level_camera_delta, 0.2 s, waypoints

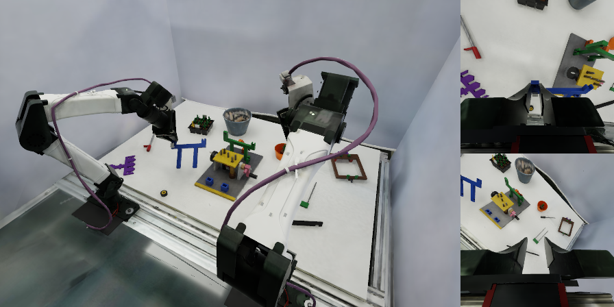R 173 364 521, -9 46 88, 93 -28 24, 39. L -229 539 763, 27 76 59, 96 -20 -19, 18. Camera 692, -1 63 77, 100 1 0

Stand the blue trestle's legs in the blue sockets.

R449501518479482521501 L531458502527518493482
